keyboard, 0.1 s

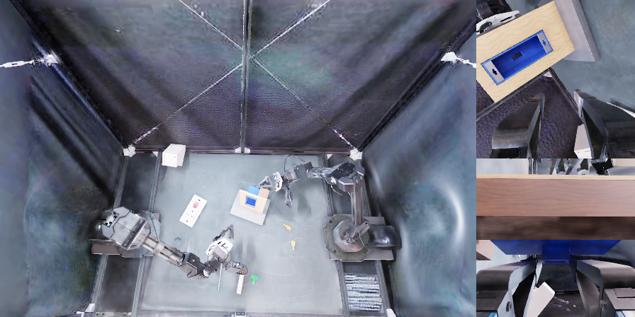R 83 1117 401, -92 -2 -40, 2 -100 0, 30. L -31 1103 222, 41 50 77, -53 81 -24, 32. Camera 1251, 0 90 44, 100 -1 0

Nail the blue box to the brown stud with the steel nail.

R> x30 L> a5 f9 s27 k3 e4 j7 x1
